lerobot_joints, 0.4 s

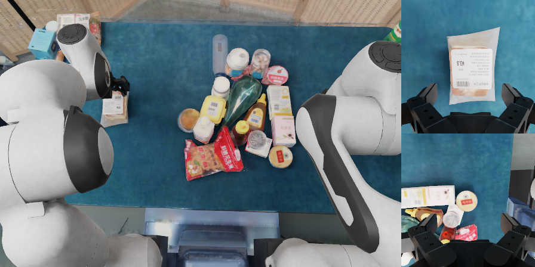R joints -1 -41 1 -154 0 112 45, 322 -249 300, -3 0 -100, -100 0 3, 85. L joints 7 13 4 -135 -2 148 144, 506 350 98, 0 0 -100, -6 100 0, 85. Camera 54 36 1060, 32 1 -95, 3 -100 -1
{"right_j1.pos": -0.8, "right_j2.pos": -40.7, "right_j3.pos": 1.0, "right_j4.pos": -154.4, "right_j5.pos": 0.4, "right_j6.pos": 112.0, "right_j7.pos": 44.7, "right_grip.pos": 100, "left_j1.pos": 7.2, "left_j2.pos": 13.2, "left_j3.pos": 3.9, "left_j4.pos": -134.5, "left_j5.pos": -2.0, "left_j6.pos": 147.8, "left_j7.pos": 144.4, "left_grip.pos": 100}

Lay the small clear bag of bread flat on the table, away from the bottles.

{"right_j1.pos": -0.8, "right_j2.pos": -40.7, "right_j3.pos": 1.0, "right_j4.pos": -154.4, "right_j5.pos": 0.4, "right_j6.pos": 112.0, "right_j7.pos": 44.7, "right_grip.pos": 100, "left_j1.pos": 7.2, "left_j2.pos": 7.3, "left_j3.pos": 4.1, "left_j4.pos": -134.1, "left_j5.pos": -0.6, "left_j6.pos": 141.2, "left_j7.pos": 143.3, "left_grip.pos": 100}
